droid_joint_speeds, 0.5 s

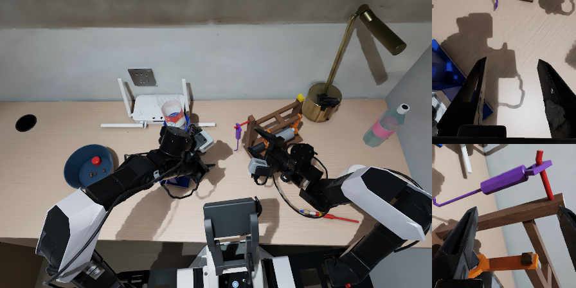R joints 32 95 -26 -63 1 -68, 355 -107 174, 81 56 -20, 41 -28 87, 66. L joints -42 98 -79 23 -5 16, 305 37 186, 37 -57 -73, -85 -52 -2, 40. Camera 1 15 851, 47 -1 -88, -12 -99 -5

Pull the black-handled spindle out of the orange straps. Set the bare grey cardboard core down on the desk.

[-0.55, -0.14, 0.15, 0.44, 0.15, -0.76, 0.36, -0.21, 0.47, 0.63, -1.79, 0.21, 0.95, 0.65]
